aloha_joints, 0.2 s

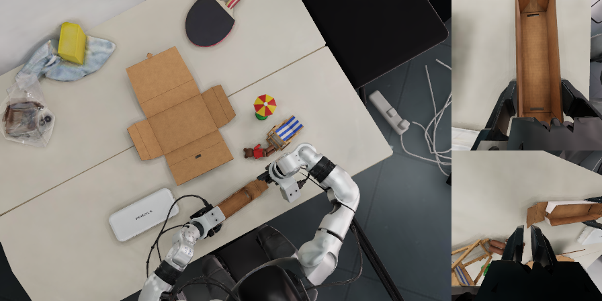R joints -59 -68 44 13 -14 -75 70, 240 -165 69, -2 27 -96, -4 96 28, 11. L joints -53 54 -58 -24 -35 48 -29, 223 31 13, 4 -57 -82, -100 -8 0, 51. Camera 223 -8 1354, 12 -7 -99, -50 -87 0
[-0.927, 0.950, -1.008, -0.418, -0.618, 0.843, -0.499, 0.62, -1.028, -1.189, 0.762, 0.224, -0.240, -1.303, 1.213, 0.13]

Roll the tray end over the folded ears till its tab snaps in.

[-0.927, 0.950, -1.008, -0.418, -0.618, 0.843, -0.499, 0.60, -0.971, -1.160, 0.599, 0.481, -0.868, -1.619, 0.528, 0.12]
